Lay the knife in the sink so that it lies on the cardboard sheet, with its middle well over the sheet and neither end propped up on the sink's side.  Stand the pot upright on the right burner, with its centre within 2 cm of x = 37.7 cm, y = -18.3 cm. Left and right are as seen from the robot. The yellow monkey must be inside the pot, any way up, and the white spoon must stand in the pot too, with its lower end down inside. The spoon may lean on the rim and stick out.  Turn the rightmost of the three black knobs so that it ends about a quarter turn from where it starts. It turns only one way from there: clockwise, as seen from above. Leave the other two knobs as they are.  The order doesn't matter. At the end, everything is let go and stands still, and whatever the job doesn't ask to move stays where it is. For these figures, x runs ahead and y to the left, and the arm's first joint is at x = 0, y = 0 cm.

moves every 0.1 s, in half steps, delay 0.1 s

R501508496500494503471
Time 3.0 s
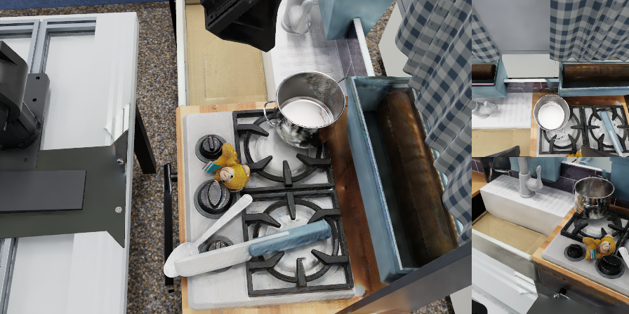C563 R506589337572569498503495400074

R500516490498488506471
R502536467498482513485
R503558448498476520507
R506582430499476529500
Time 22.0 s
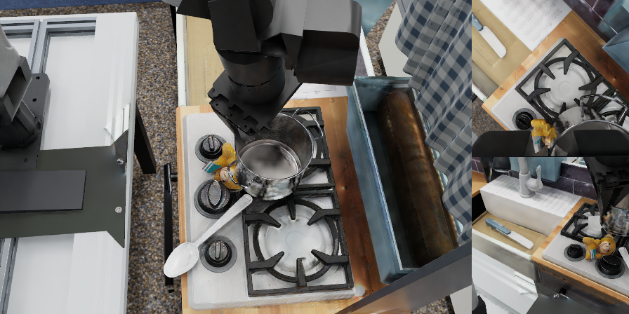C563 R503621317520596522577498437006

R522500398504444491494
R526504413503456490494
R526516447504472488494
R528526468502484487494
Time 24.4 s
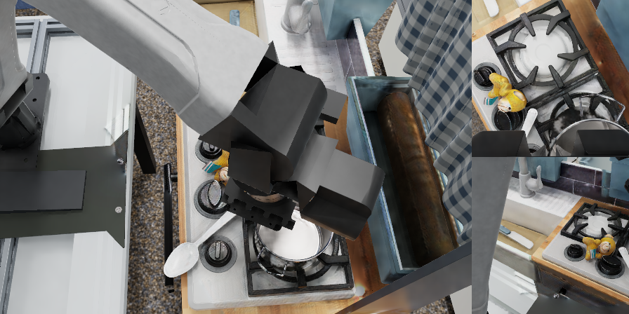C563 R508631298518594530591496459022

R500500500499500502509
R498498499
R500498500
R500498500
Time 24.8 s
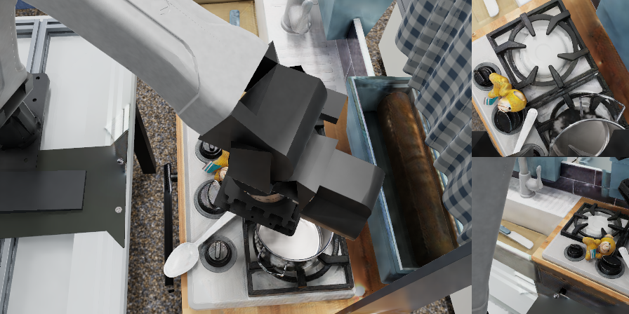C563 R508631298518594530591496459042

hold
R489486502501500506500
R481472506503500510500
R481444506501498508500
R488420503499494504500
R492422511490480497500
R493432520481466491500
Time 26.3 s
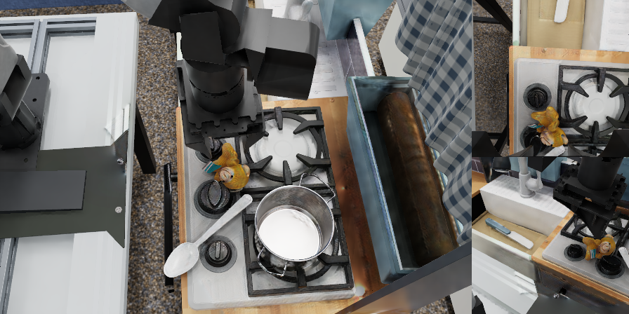C563 R499628320508597523598489513042

R503498502492490487500
R508488499492494487500
R511484495492496487500
R508484496494496488500
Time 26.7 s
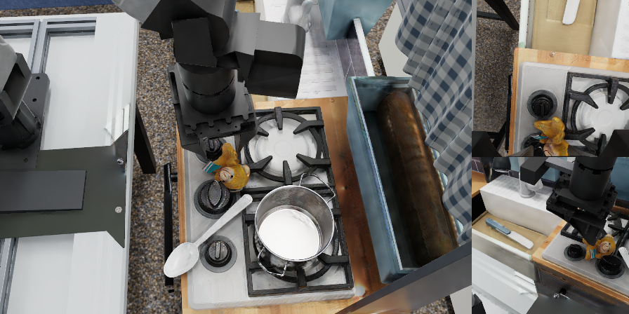C563 R498631322508597522598488518042

R505486496494496491500
R505486496494496491500
R504488498495496494500
R501494498
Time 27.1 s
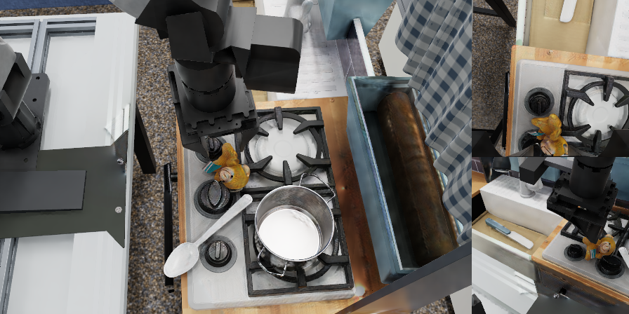C563 R499629322511597520597485519042

hold
hold
hold
hold
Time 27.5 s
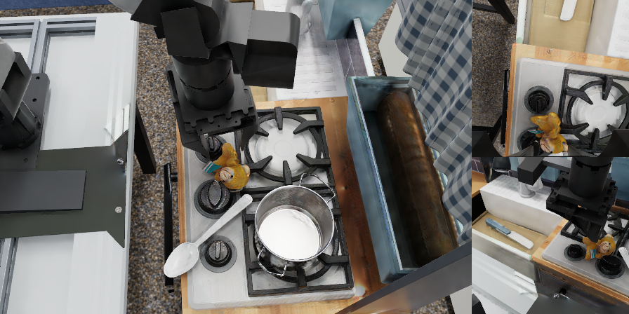C563 R499629321512597519597484521042

hold
R512510501501502496500
R523522502501502491500
R522542504500502493500
R520556507
R510560507
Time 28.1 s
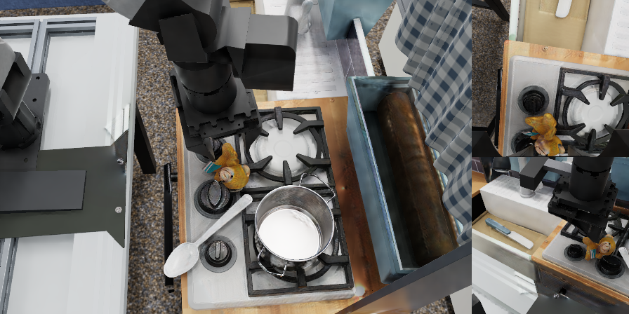C563 R501632322516597518596480521042

R503558507501502506500
R495548504503504507500
R493540503503504510500
R492532501501504508500
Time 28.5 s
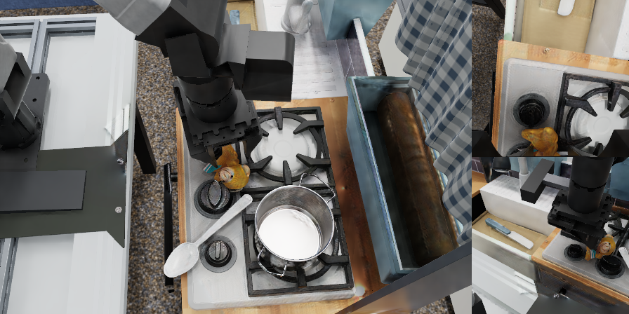C563 R501638322515597519596481522042

R493526503501504508500
R492522501503504507500
R493520503503504507500
R492520501503504507500
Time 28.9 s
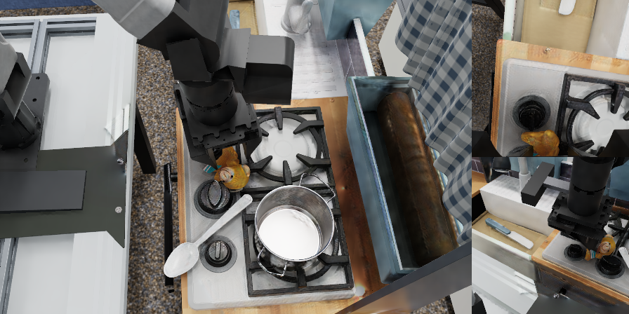C563 R501639322515597519596481522042

R492520501501504508500
R493516503503504507500
R494510501502504504500
hold
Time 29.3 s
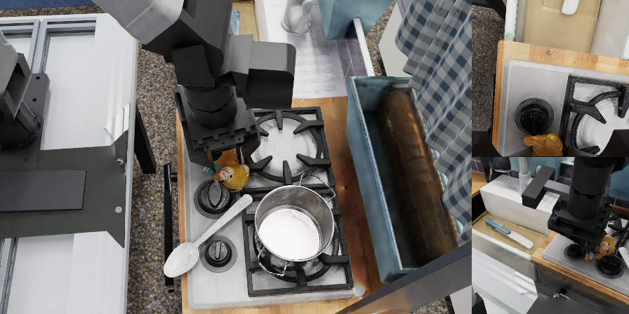C563 R500641322513597519596483521042

hold
hold
R499500502502500501460
R500500500502500501460
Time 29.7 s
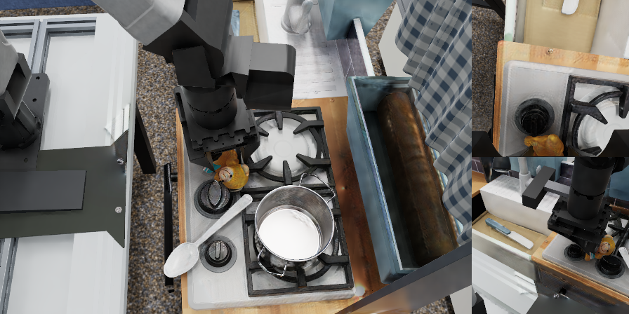C563 R500641323513597519596483521035

R500500500500500500472
R500500500500500500479
R500500500500500500479
R500500500500500500479
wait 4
R484486501501500508490
R470472503502500514490
R465438504504502518490
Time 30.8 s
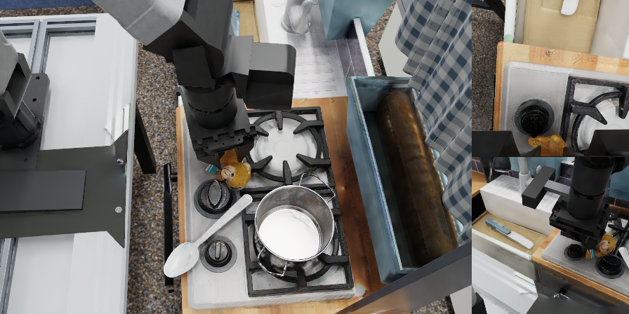C563 R500641323512597519597484520022

R469400502506502519490
R497366488511508515490
R518346471515514511490
R544364443517518507490
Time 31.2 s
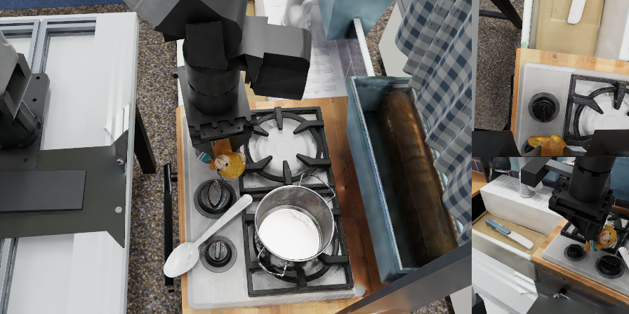C563 R501626320506598521598490516022

R553402427519516511490
R556454419519514514490
R560478417518510513490
R551500436513506509490
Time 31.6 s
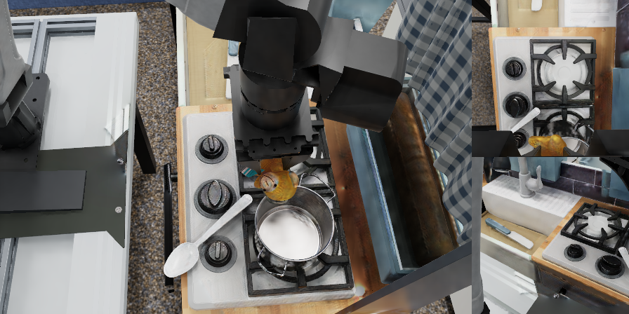C563 R514615305509596525599490504022

R544512453508504506490
R521538481507498507490
R512556494506496509490
R503558500504494508490
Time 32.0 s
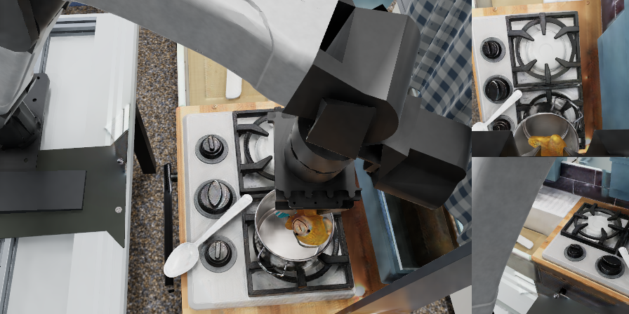C563 R521622296505596527600495499021

R498558496504494505490
R494548495502496504490
R491538491
R497524490
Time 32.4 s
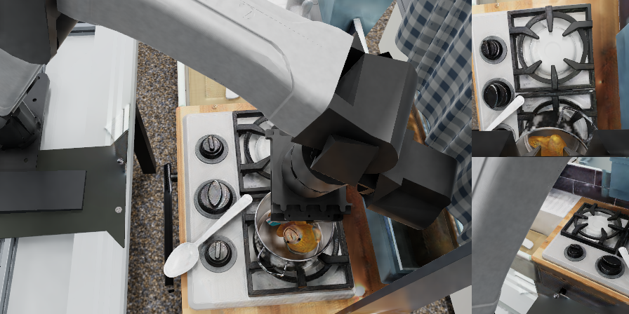C563 R519630297500596529600500499021

R500512490
R505502489
R507498490500496497490
R505498494
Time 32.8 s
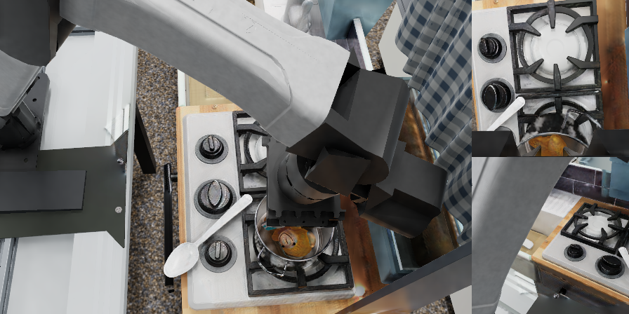C563 R518632297500596529600500499021

R505498494
R505498494
R505496494
R505496496
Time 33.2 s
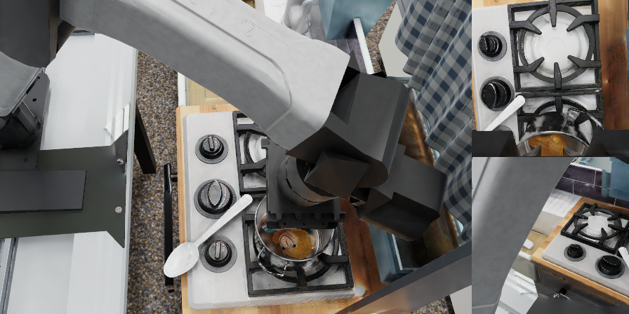C563 R518632296500596530600500500021

R507494497
R503496500
hold
hold
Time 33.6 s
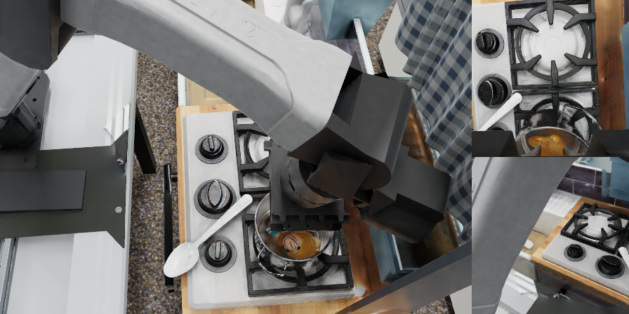C563 R519632295501596529600499500021

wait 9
R497500500500500500522
R497500500500500500522
R497500500500500500521
hold
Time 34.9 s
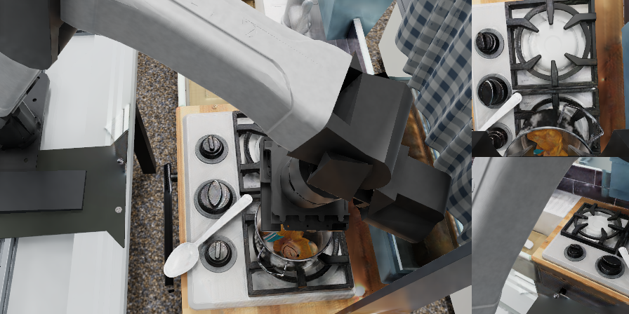C563 R519632295501596529600499500042

hold
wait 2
R489486505502500504500
R479472509504500508500
R481444509504502508500
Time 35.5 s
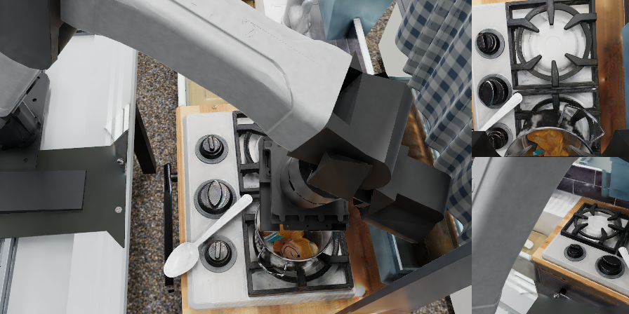C563 R519632296500596530600500500043

R491418506503504502500
R508408499501518491500
R511416498502530484500
R489438502507554480500
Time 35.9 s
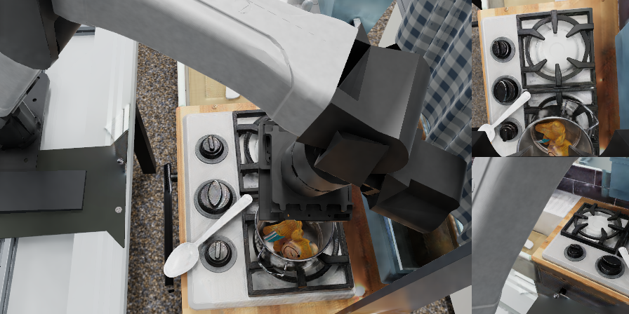C563 R518624296499595530600501498043

R479444502510572473500
R464454501511584468500
R470464498510588463500
R476492495507584460500
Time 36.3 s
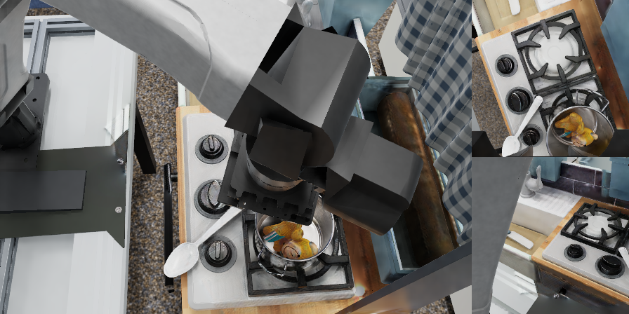C563 R506619296515594531593498462043

R479514495505580459500
R482530497503564465500
R490534497501552471500
R502520497499534477500
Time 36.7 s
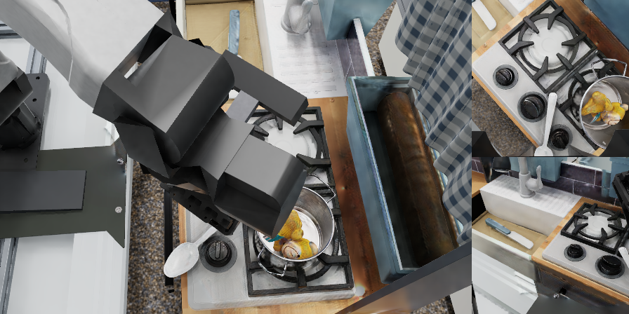C563 R493627298531592525574493434043

R503510500501522481500
R515494496500514483500
R519486494500508483500
R524480495497506483500
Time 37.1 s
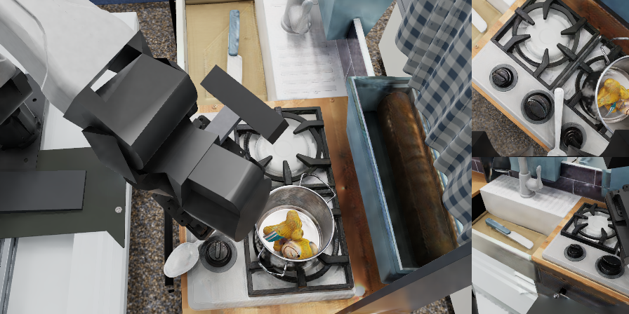C563 R490630298533591523569493428043

R522480496499504484500
R520480497498504486500
R518482499499504487500
R516484499499504487500
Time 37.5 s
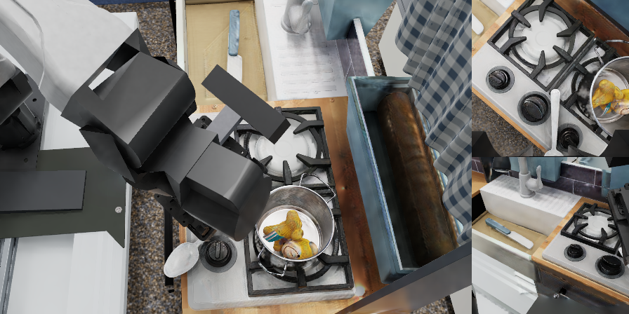C563 R491629298536591522569491428043

R510492500500502493500
R504498501
hold
hold
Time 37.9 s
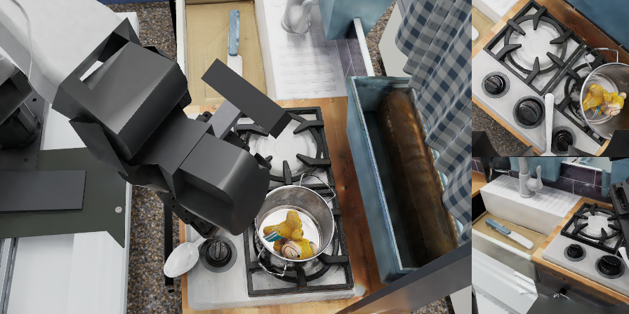C563 R493627298540589522567487427043

hold
R509512491494502498479
R517520483486504495479
R521540485484504495492
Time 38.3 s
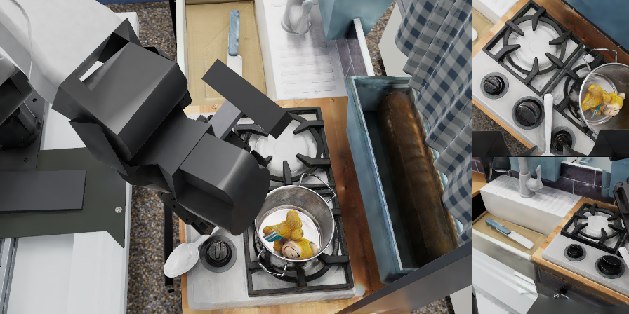C563 R493628297542589521566486427021

R521552488480504498509
R514554495482500501500
R508554499486500505500
R504546495490500507500
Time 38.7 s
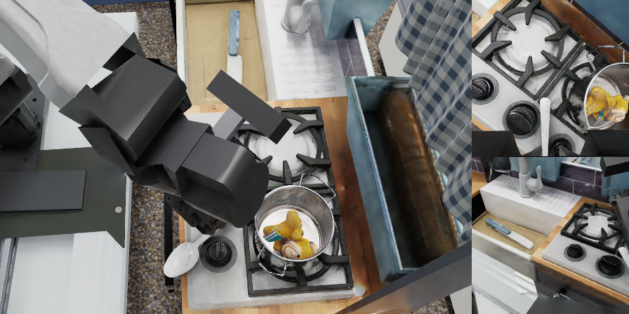C563 R495634298544588516565481427021

R499544494493500507500
R498538496494500508500
R495536496494500508500
R494534498496498509500
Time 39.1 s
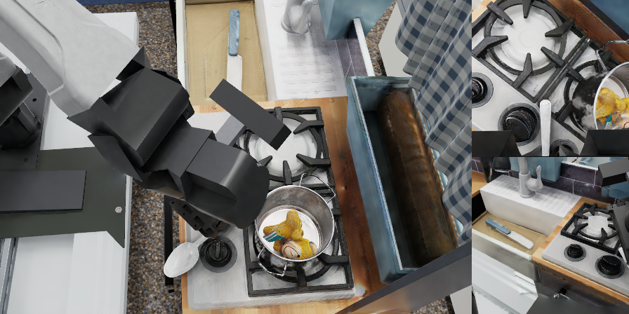C563 R496638298544588515565480427021

R490532500496498509500
R490528500496498509500
R491524499496498509500
R494520498496498509500
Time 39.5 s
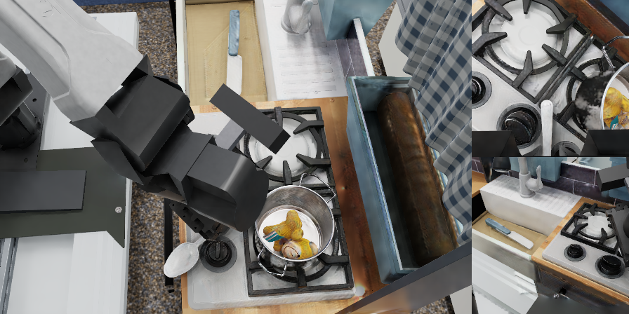C563 R495640298544589515565480427021

R494518498496498509500
R494518498496498509500
R494516498496498509500
R494514498497498508500
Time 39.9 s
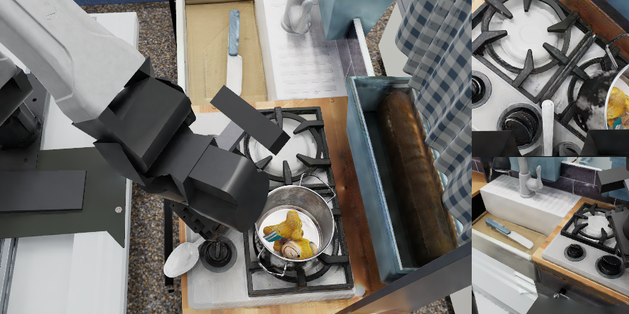C563 R495642298542590515566482427021

R498506496
hold
hold
hold
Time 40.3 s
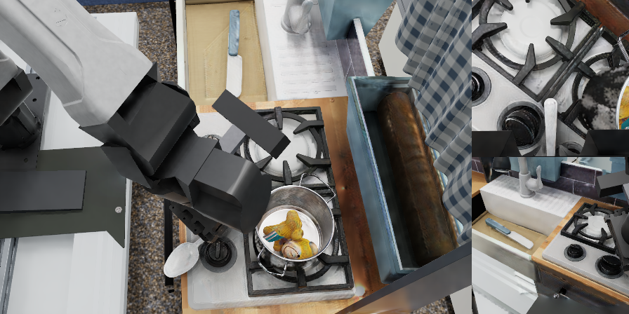C563 R494643298540591514566482427021

hold
R503496500
R503496500
R503496500
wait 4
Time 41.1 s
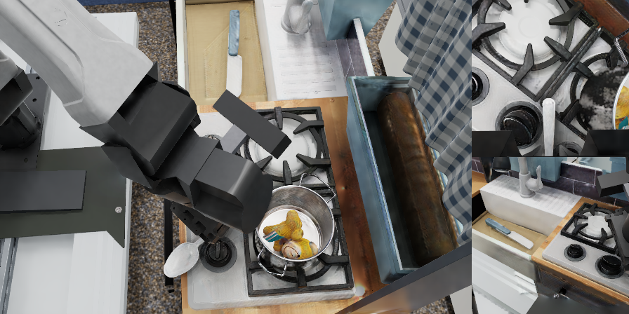C563 R494642297540591514566482427021

hold
R498500503
hold
hold
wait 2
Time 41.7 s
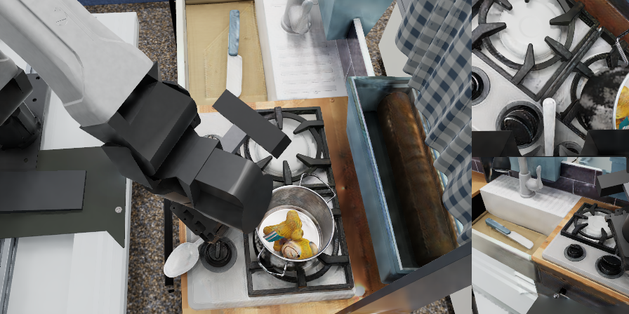C563 R494642298540591514566482427021

R502500501500500500479
R502500501500500500479
R500500500500500500491
R500500500500502500493
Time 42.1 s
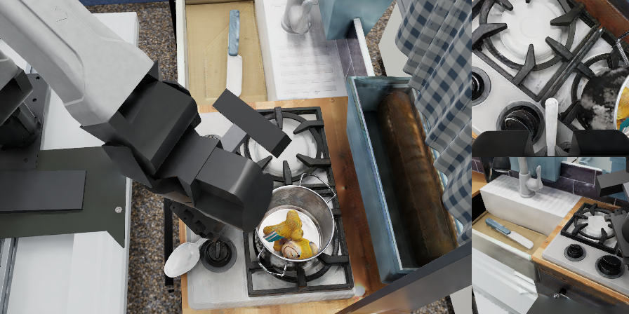C563 R494642298540591514567482428007

R500500500500502500493
R500500500500502500493
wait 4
R492488504502500504493
R483476510505500506493
R487454511505500504493
R494434508505498496493
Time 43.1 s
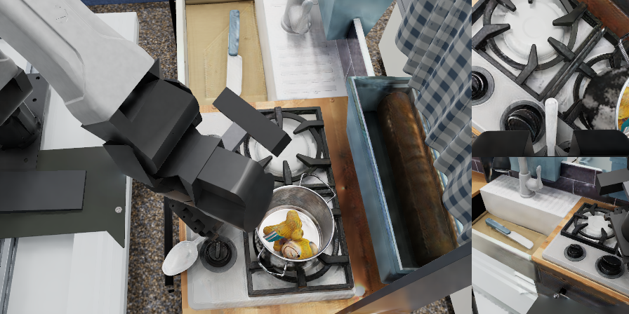C563 R493642298538591515567485427007

R501430508507498490493
R507436510509496487493
R512430521522498479493
R517418527533498475493
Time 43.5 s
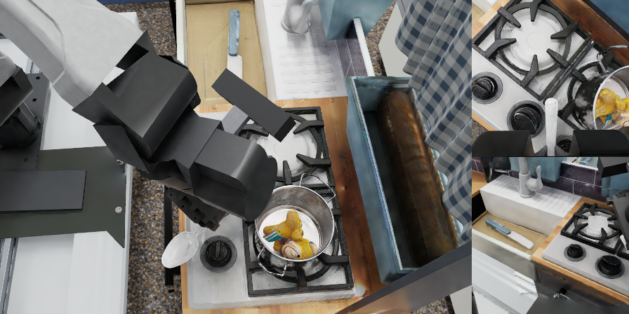C563 R494634299540590518567485427007

R548386522549504456493
R581360517558510441493
R604348506562514431493
R611346504564516428493
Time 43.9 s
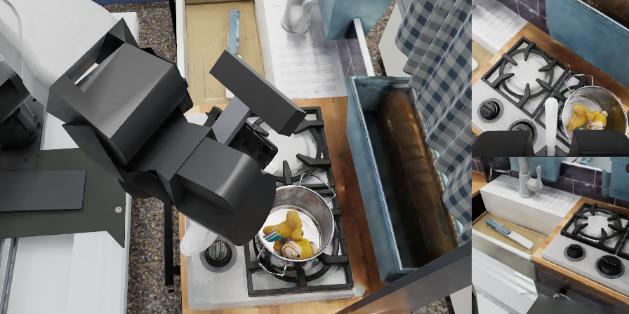C563 R504618299560572534559488420007

R607356499559516429493
R606366490553516430493
R590388489543514435493
R577406486533512440493
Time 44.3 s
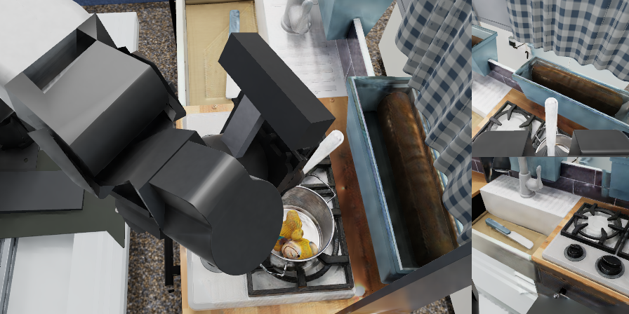C563 R518602298580544540548492413007

R554434494528510448493
R542442496522508452493
R535448496517508453493
R533454499516506455493
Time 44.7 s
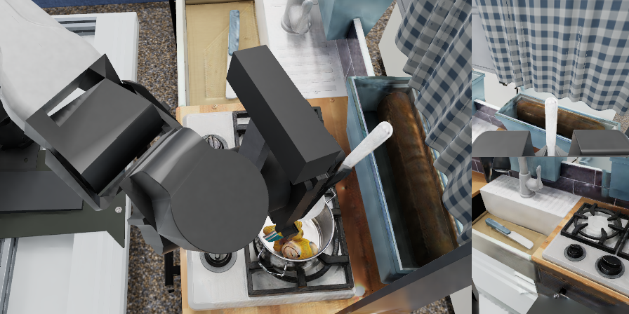C563 R526596297591519538539496408007

R526488502514504461493
R519522504513504468493
R509556509507502480493
R501572508503500490493
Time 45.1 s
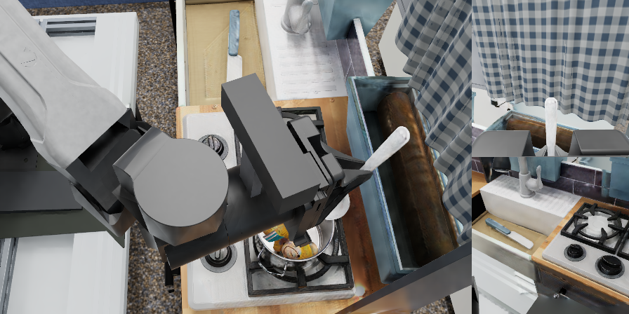C563 R531600297593502536536500407007

R496570505497500493493
R494568501497502493493
R492566501
R489562502500502497493
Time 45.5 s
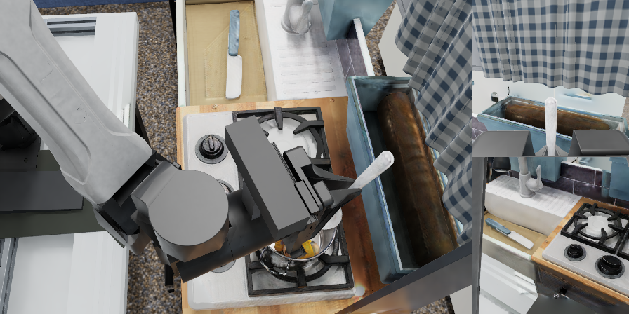C563 R531612298593501536536500407007

R488552503500502500493
R488544503502502501493
R489528502
R489518502
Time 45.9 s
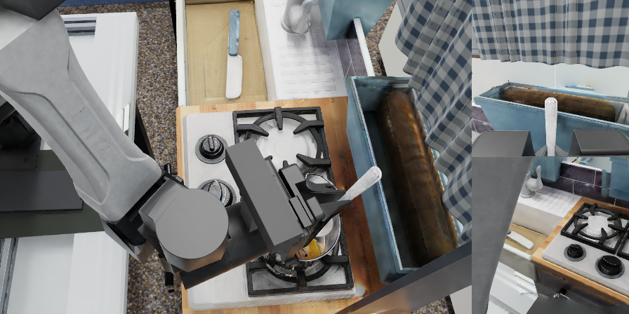C563 R531619298593502536536502407007

R489510502
R489508502
R489508502
R489510502
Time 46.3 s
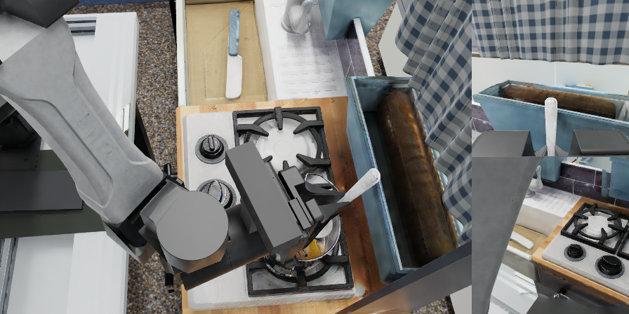C563 R531619298593502536536502407007

R490508500
R496504499
hold
hold
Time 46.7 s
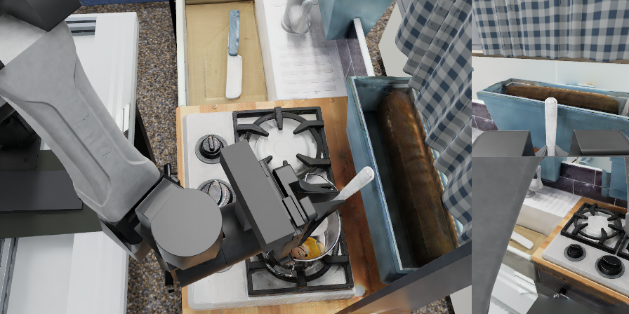C563 R530620299593501536536502407007

hold
hold
R498502499500500500540
R498502499500500500540
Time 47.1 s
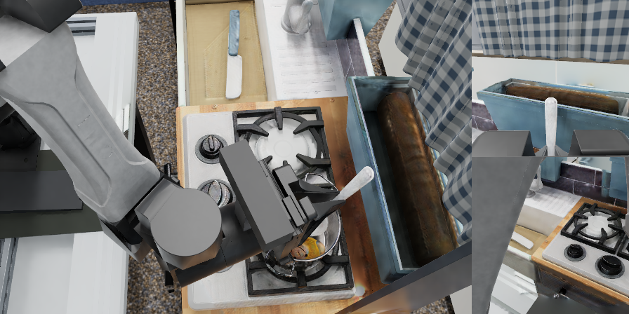C563 R530620299593501536536502407010

R500502497500500500537
R500500497500500500515
hold
hold
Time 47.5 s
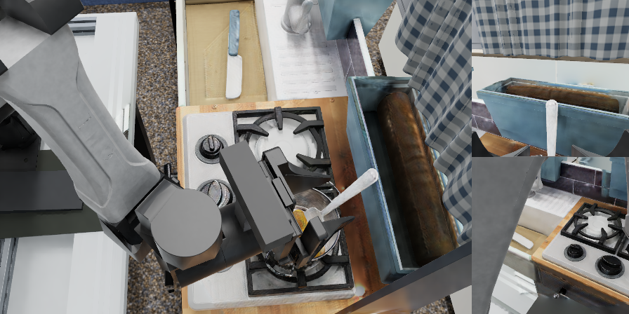C563 R530621299593501536536502407050

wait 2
R484506501501496506500
R467512501501492508500
R438516500503490517500
R416514501501486523500
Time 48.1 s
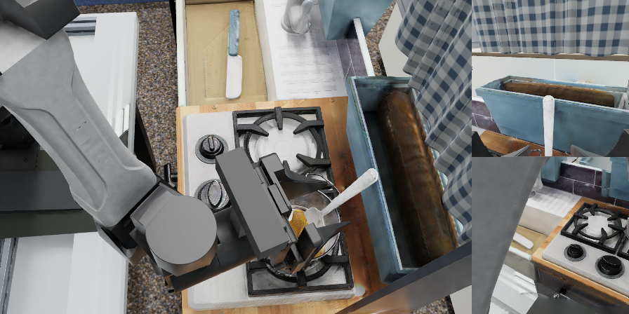C563 R527622297594503535535504406049

R418498505495484524500
R427492512494482523500
R438496521494482523500
R445496522494482523500
